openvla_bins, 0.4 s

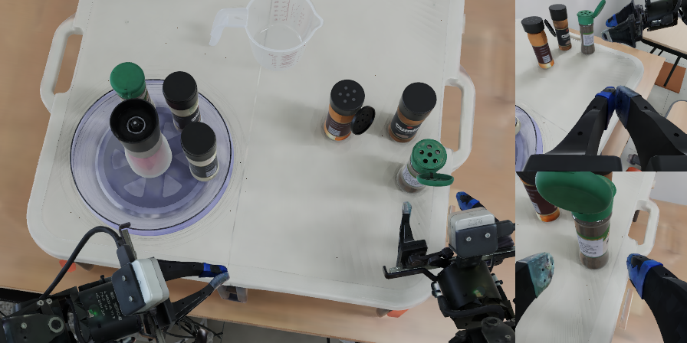R 212 37 868, -17 -78 61, 98 -17 6, 60. L -37 109 767, 91 -27 30, 36 89 -29, 0. Camera 911, 0 -30 -96

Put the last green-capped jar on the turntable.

123 107 135 127 128 128 165 128 128 128 128 128 128 0
